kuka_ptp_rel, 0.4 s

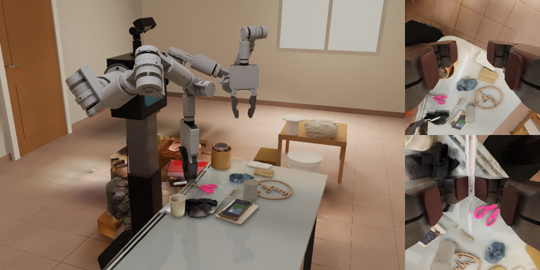R joints -146 -74 -38 106 -61 59 -150, 343 -200 88, -1 0 -100, -61 79 1, 18. L joints -156 -79 121 -90 127 -138 21, 456 331 258, 1 0 -100, 95 32 1, 65. Camera 939 -1681 895, -32 88 -34, 94 34 0

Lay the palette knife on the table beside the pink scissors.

R: GRIP(17.3)
L: GRIP(68.4)
